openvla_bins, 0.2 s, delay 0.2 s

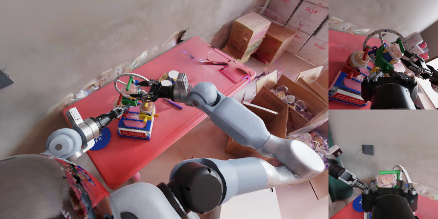R -128 -86 746, -92 -11 36, 30 -79 53, 64. L -161 -14 763, 51 -41 76, 70 -31 -64, 16. Camera 883, 0 -55 -83

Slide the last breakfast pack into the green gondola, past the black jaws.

135 128 126 128 128 128 154 128 128 128 128 128 128 0
